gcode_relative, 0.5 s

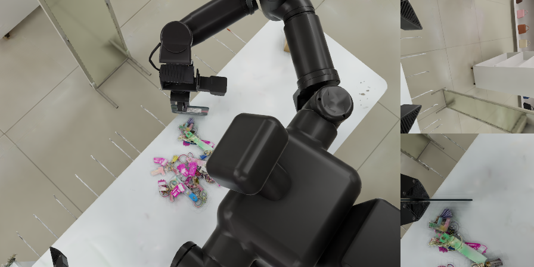R 353 -137 79, 1 0 -100, -52 85 -1, 3. L 374 444 234, 74 -29 -61, -36 -93 1, 103. Camera 44 194 1316, 16 -23 -96, -81 -59 0

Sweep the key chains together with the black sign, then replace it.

T1 G91 G1 X-36.0 Y60.4 Z5.8 A0.0 B-0.2 C0.0 S0.0
